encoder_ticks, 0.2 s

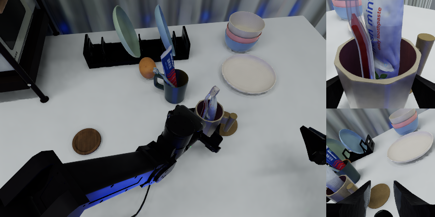R joints -38 29 20 -13 -45 15, 243 -349 176, 95 17 -25, 2 -87 -49, 30. L joints -51 123 71 34 -3 1, 362 -152 79, 60 -73 -33, -77 -63 0, 80. Camera 82 15 598, 54 -7 -84, -14 -99 0
1618,2383,2280,1902,1533,2217,30,1462,3443,2855,2440,2017,2056,80

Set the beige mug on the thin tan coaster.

1605,2363,2273,1903,1520,2190,31,1445,3513,2985,2400,2027,2059,39
